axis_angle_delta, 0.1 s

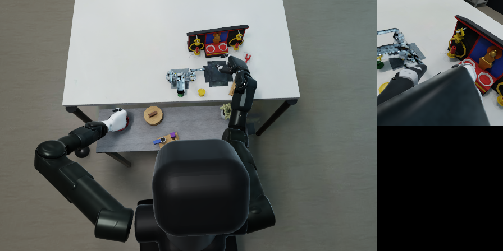R 658 -193 157, 57 66 -49, 80 -59 14, 39, tips -30 55 207, -23 108 201, -28 70 135, -50 80 129, -71 91 124. L 467 311 -27, 42 12 -90, 16 -99 -6, 16, tips 14 65 213, 7 104 209, 19 64 148, 41 72 143, 64 83 142. Camera 33 -11 1188, 30 -2 -95, -6 -100 0

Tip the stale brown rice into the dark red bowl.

right rotation: 0.98 -0.03 -0.19 0.1; gripper: 4.4; thumb: 0.0 0.0 0.0; index: 0.0 -0.1 0.0
left position: -0.2 -0.1 -0.3; rotation: -0.30 0.16 -0.94 1.0; gripper: 1.2; thumb: 0.0 -0.1 0.0; index: 0.0 0.0 0.0
